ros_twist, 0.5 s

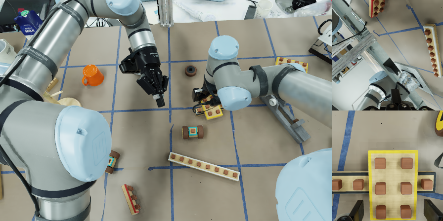R 567 -159 38, 0 0 -100, -23 97 0, 81. L 469 21 225, -90 -26 -35, 44 -57 -70, 0. Camera 177 -20 802, 42 4 -91, -2 -100 -5

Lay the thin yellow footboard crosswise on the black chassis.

right_twist: {linear: {x: 0.001, y: 0.001, z: -0.010}, angular: {x: 0.00, y: 0.00, z: 0.00}}
right_gripper: {position: 0.081}
left_twist: {linear: {x: 0.000, y: 0.000, z: 0.000}, angular: {x: 0.00, y: 0.00, z: 0.00}}
left_gripper: {position: 0.000}
